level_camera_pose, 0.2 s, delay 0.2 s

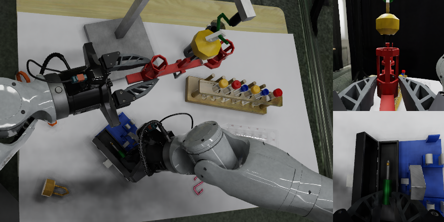R 260 901 136, -38 92 8, 66 21 72, 15. L 222 655 256, 93 0 37, 37 0 -93, 29. Camera 924, 35 90 26, 93 -37 0
R565725284462592508566521572015 L555664314593500537537500407029

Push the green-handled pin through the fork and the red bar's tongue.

R565726284462592509566521572014 L555664314593500537537500407001
